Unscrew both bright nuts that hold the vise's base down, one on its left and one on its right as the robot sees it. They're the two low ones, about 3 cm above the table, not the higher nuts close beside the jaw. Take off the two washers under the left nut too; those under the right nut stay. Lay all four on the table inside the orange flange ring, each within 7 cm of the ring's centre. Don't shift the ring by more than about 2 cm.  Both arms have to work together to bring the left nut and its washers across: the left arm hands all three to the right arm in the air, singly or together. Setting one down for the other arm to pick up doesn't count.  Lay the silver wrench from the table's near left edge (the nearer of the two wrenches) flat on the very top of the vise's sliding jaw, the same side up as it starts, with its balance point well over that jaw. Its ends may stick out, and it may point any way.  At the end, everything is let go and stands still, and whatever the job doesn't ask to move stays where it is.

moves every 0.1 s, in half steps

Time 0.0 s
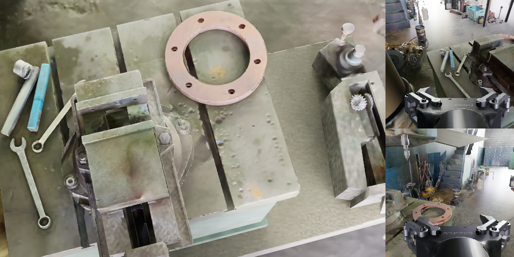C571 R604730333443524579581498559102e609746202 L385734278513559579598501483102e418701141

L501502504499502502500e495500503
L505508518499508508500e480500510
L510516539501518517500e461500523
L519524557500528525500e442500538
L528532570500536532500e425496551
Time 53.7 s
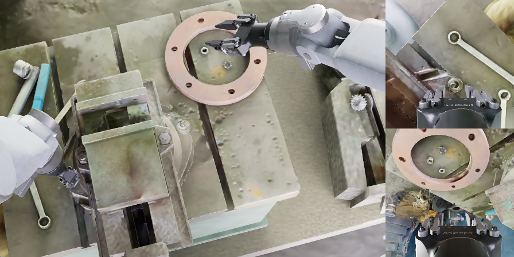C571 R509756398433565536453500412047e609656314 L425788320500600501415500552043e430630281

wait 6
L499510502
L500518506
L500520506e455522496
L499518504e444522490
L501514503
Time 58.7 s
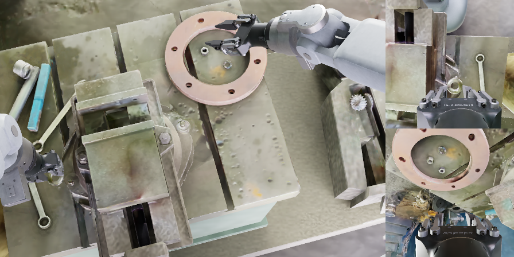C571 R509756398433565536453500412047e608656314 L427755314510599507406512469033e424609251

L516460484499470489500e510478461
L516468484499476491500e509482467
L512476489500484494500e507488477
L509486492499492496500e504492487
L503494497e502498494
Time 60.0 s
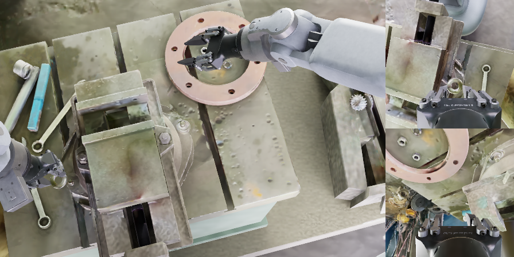C571 R486756381427566518476500403047e601659319 L430749311515598509413518454033e426606244

R264482281497422503500e406544550
R280474252497420503500e397554546
R311460254498426508500e399558539
R352452275499436510500e409556527
R397456326499452508500e429548517
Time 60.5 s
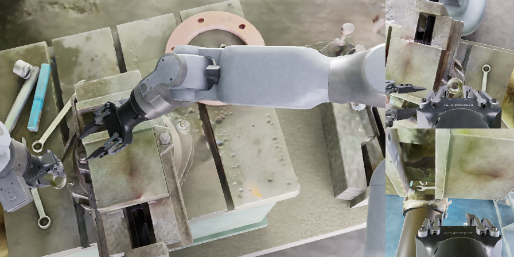C571 R439749323430564469540499408047e578671329 L430749311515598509413517454033e426606244

R442466393500472506500e457532509
R478484459499490504500e484514503
R496496494
hold
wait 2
R492506498
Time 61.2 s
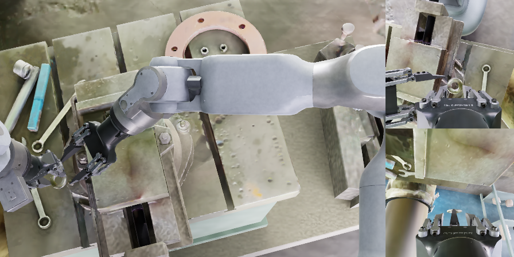C571 R434746313431562463548500412047e573675330 L430749311515598509413517454033e426606244

R485512493
R485514489
R491510495
R492508498
R492508499
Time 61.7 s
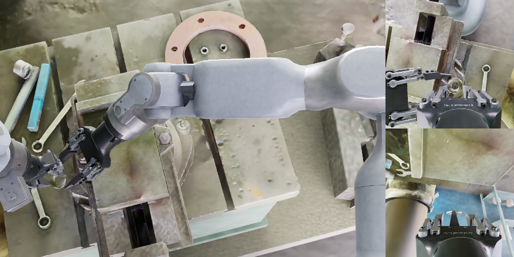C571 R431748311431562462548499412047e570676330 L430749311515598509413517454033e426606244

R492508498
R492508498
R492508498
R494508498e489492501
R496506501502500501494e492488499
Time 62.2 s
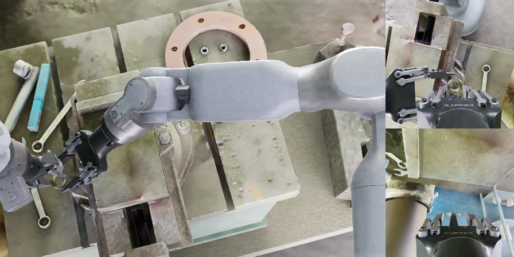C571 R429750310431562462548499412046e568677330 L430749311515598509413517454033e426606244

R499502504502500501494
R499500502500500500488
R499500502500500500488
R499500502500500500488
R499500502500500500488
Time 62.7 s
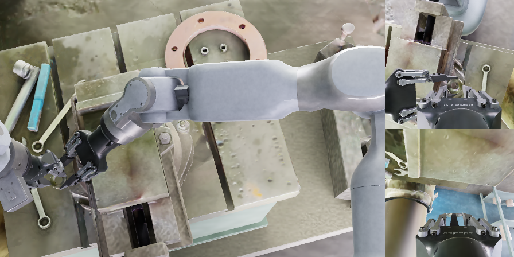C571 R429750310431562462548500412034e567676330 L430749311515598509413517454033e426606244

R499500502502500501488
R499500502502500501494
R499500502500500500494 L500500500500500500514
R500500500500500500494 L500500500500500500513
R500500500500500500504 L500500500500500500510
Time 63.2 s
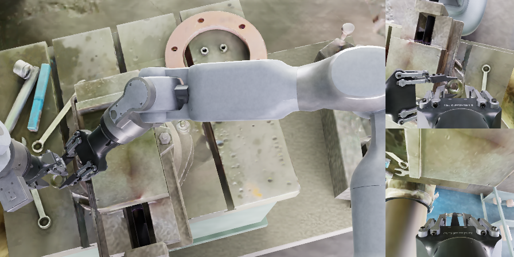C571 R429750311431562462548500412033e567676330 L430749311515598509413517454044e426606244

Le475508488
L498488499e473504479
L497476501
L494470500
L492470499
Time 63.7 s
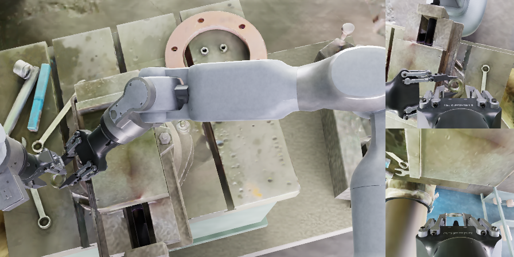C571 R429750311431562462548500412033e567676330 L430744311516598509413518455045e423605240

L492480499e484500478
L494492500e482504486
hold
hold
hold
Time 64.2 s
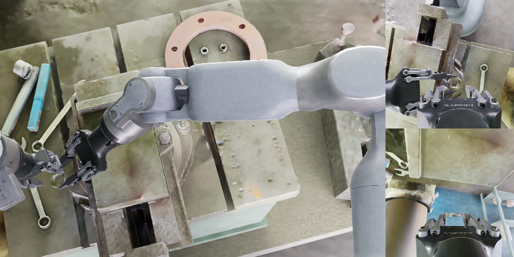C571 R429750311431562462548500412033e568675330 L429743311515598509413517454045e422605238

hold
R514504530501508498500e513492498
R552514605502526494500e548474495
R611522702502552492500e593452486
R672520774505574491500e627438472
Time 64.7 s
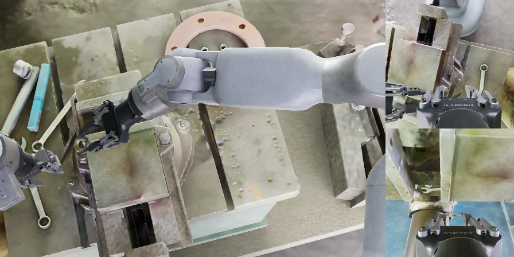C571 R444753338426564481524499403033e579670328 L429742311515598509413517454045e422605237

R623512679504548495500e583460478
R651502675503552497500e588462468
R718494716500574500500e613456448
R675496668503554499500e589472459
R662496624502546501500e572480460
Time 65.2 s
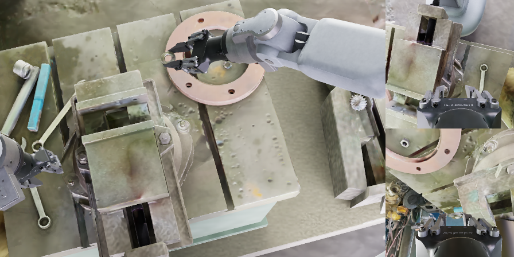C571 R485753383427566520474500403033e603661319 L429742311515598509413517454045e422605237

R673490615501552504500e572480454
R667496602501546503500e567486456
R566498536500516500500e525496483
R510496508
R501496504
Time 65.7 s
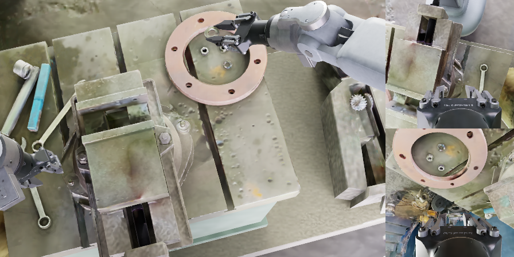C571 R508753397433565535453500412033e612659313 L429742311515598509413517454045e422605237

R501498504
R501498503
hold
R501520503500504500500
R501540503499506502500
R499556496499506502500
R499558496
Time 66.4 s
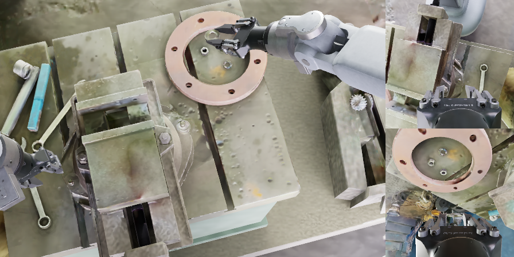C571 R509760399434564539450500414033e611662314 L429742311515598509413517454045e422605237

R498558493498504499500
R501560498498506499500
R501558498500506500500
R501558496500506500500
R501558496498506499500
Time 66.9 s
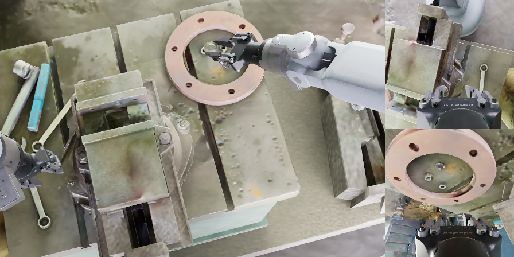C571 R509774398436564542445501416033e608669318 L429742311515598509413517454045e422605237

R501558496498506499500
R501556498499506502500
R499556497499506502500
R501558498
R499556497
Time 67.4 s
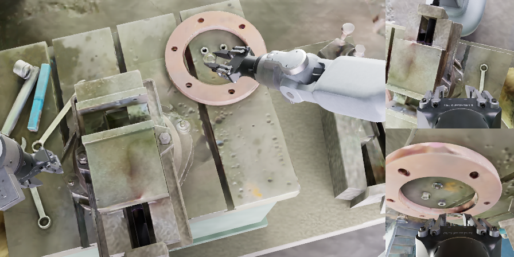C571 R509787398437563545442500419033e605677321 L429742311515598509413517454045e422605237

R500554500500502500500
R500552500
R501540498e475512513
R501528498e475502511
R501516498501500498517
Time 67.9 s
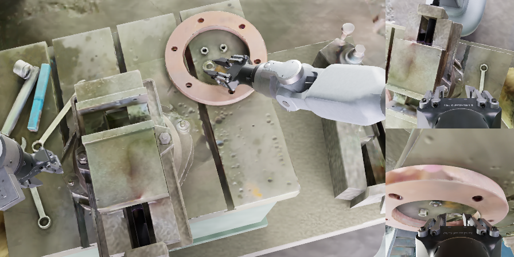C571 R509797398437563546441500419035e600681323 L429742311515598509413517454045e422605237

R502508501500500500517
R501504498498500499513
hold
R500478500
R501458498e501458498
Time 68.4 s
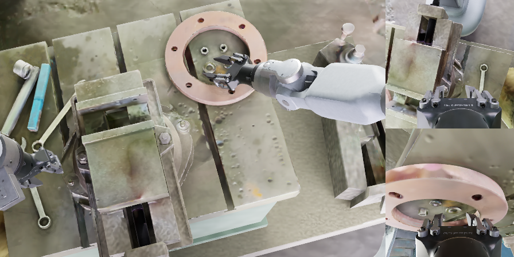C571 R509795398438564545441500419049e600679323 L429742311515598509413517454045e422605237

R505430497e514442490
R509420490
R518420485
R525428481
R518460485
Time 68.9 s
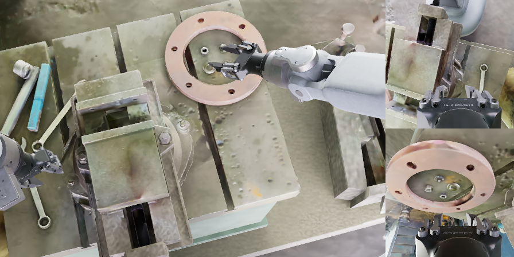C571 R512777396438563546441500419049e607666318 L429742311515598509413517454045e422605237

R504486495
R502504494
R501504496
R501502496
R501502496
hold
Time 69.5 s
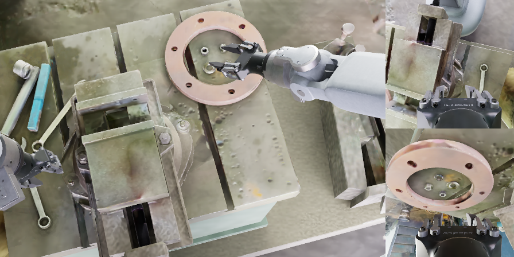C571 R512776395437563545441500419049e608665317 L429742311515598509413517454045e421606239

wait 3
L494510506e500504513
L472538520498500506500e488520542
L443578534494500511500e476542581
L425612543494502511500e466566605
L415634542494504513500e462586612
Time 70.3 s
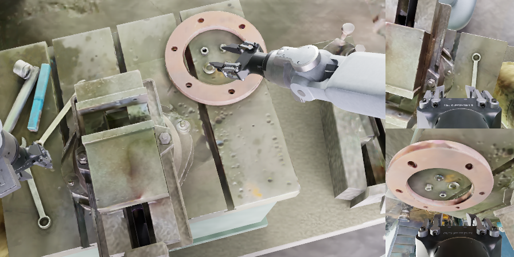C571 R513776395438563545441500419049e608665317 L417760318508600506411510455045e417615253

L413644529491504514500e462598605
L420638518494504513500e467598588
L434614508495504509500e475584563
L460572502496502505500e486554537
L482528503e495522515
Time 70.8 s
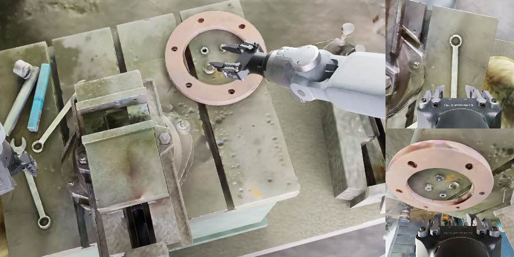C571 R513776395438563545441500419049e608665317 L401787320500600500409500458045e410635271

L497504503
hold
hold
hold
L501514503500502500488
L501524504500504500488
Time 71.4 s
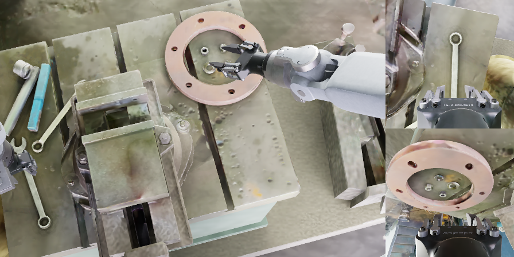C571 R513776395437563545441500419049e608665317 L401789321500600501409500459039e410636272

L501530504500506500492
L499520504
L500522500
L499526502
L501526498
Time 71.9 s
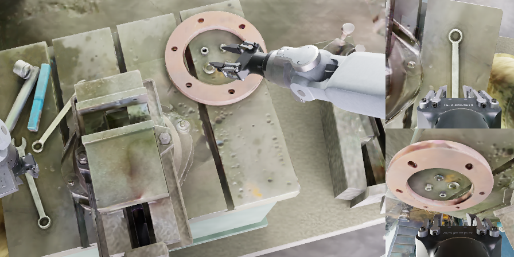C571 R513776395437563545441500419049e608665317 L401795322500600501408500461034e409640275

L500520500e510512516
L500518500e510512516
L499512497497502501465
L499506497498502499465
L500502500500500500477
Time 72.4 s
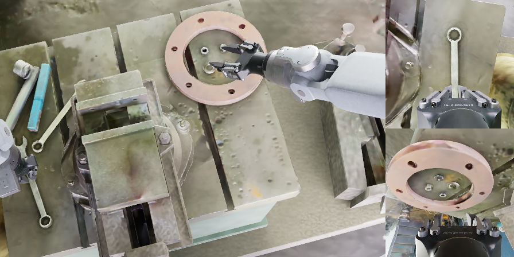C571 R513776395437563545441500419049e608665317 L401798322500600501408500461014e411642277

L499502497500500500486
L499502497500500500486
L501502496500500500486
L501494496
L501486498
L498474499
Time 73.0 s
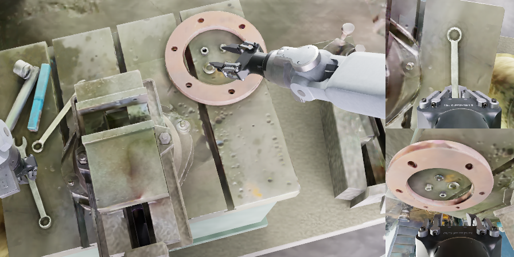C571 R513776395437563545441500419049e608665317 L401796322500600501408500461014e411641277

L499468502
L500472500
L500474500
L500472500
L499468502
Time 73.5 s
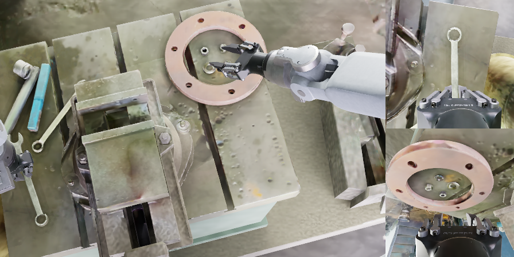C571 R513776395437563545441500419049e608665317 L401789322500600501408500461014e411636274

L500468500e517474493
L500480500e515484499
L502492501
hold
hold
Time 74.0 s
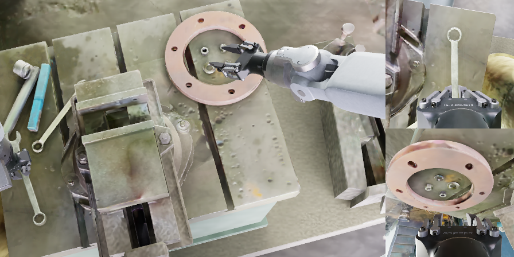C571 R513776395437563545441500419049e608665317 L401786322500600501408500461014e413632272

hold
L519480506e506486494
L563438512503498499490e514456471
L615388514503500497490e521426442
L647356495501506496490e526410418
L645354469501512498490e530412407
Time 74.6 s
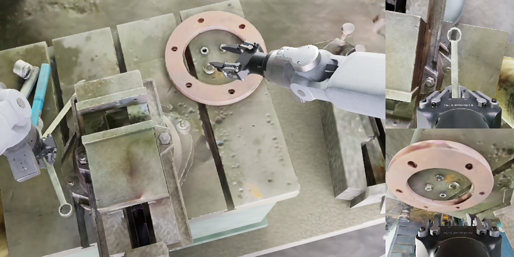C571 R513776395438563545441500419049e608665317 L424762322501600502408501461014e417620261

L615378449499514502490e526428414
L572426454497512503490e517458440
L529474476497506501490e507484477
L506496494
hold
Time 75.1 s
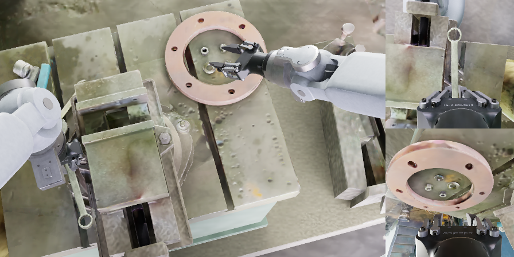C571 R513776395438563545441500419049e608665317 L436749315500600500406500467014e422611252

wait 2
L529504516502500501490e513502517
L598516540e542510558
L662532544e566522589
L645530526e556522573
L568516505e525512533
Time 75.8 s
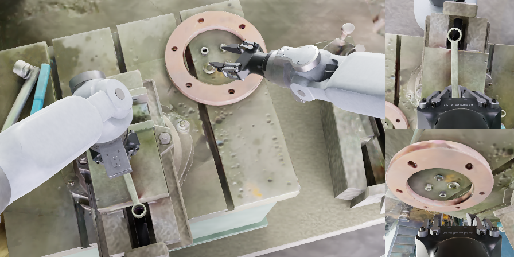C571 R513776395438563545441500419049e608665317 L462754321500600501406500467014e431614264

L510504503
L497500503
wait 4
L499512502
L500522500
L501524498e461532517
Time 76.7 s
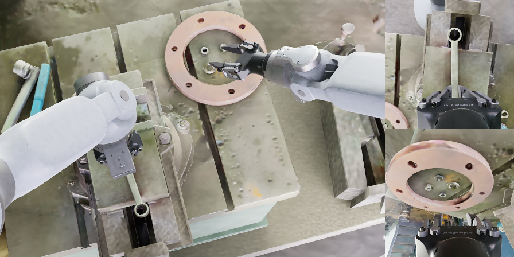C571 R513776395438563545441500419049e608665317 L462756322499600501406500467014e431615266

L501520498e451536516
L508512496499500497526
L507504498498502499526
L503502499498500499521
L503500499500500500506e472518502
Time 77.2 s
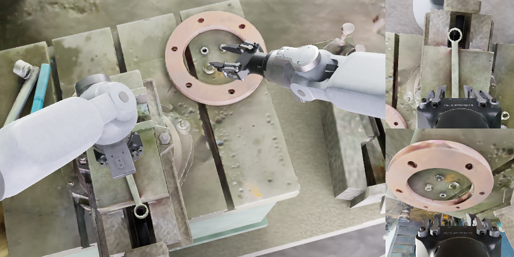C571 R513776395438563545441500419049e608665317 L462758322499600501406499467038e425620268

L503488497e468514494
L506478496
L503472499
L500470500
L500468500e480500483
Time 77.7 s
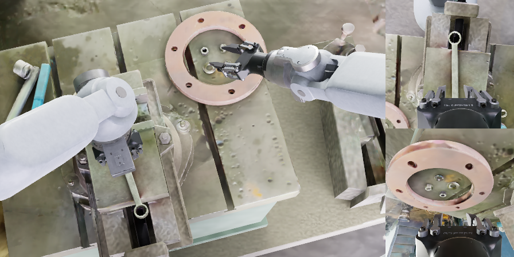C571 R513776395438563545441500419049e608665317 L463753322499600500406499467038e422619265

L499468502e478502484
L502472501
L501472503
L499482502
L499492504
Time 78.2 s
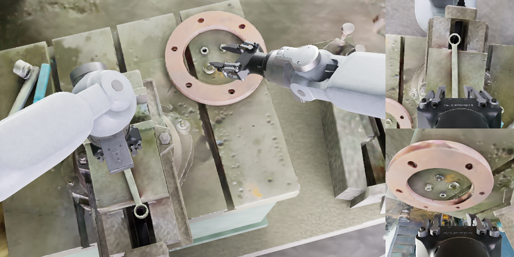C571 R513776395438563545441500419049e608665317 L463748322499600501406500467038e420618262

hold
hold
hold
hold
hold
hold
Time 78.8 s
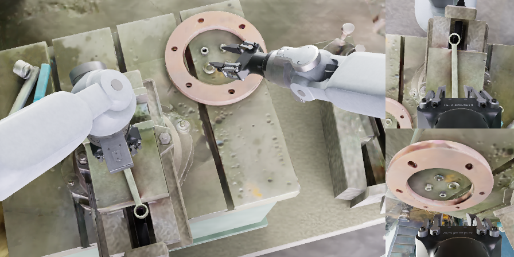C571 R513776395438563545441500419049e608665317 L463747322499600501406500467038e419619262

hold
hold
hold
hold
hold
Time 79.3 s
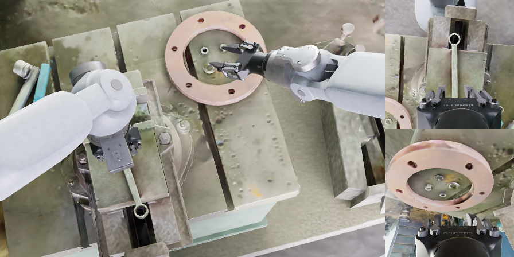C571 R513776395438563545441500419049e608665317 L463747322499600501406500467038e419619262

hold
hold
hold
hold
hold
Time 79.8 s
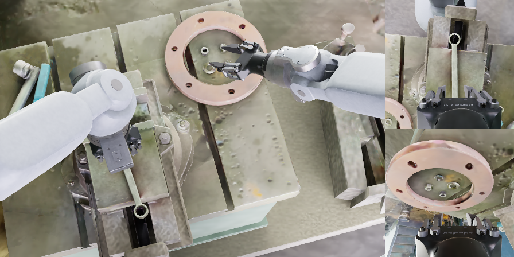C571 R513776395438563545441500419049e608665317 L463747322499600501406500467038e419619262

done
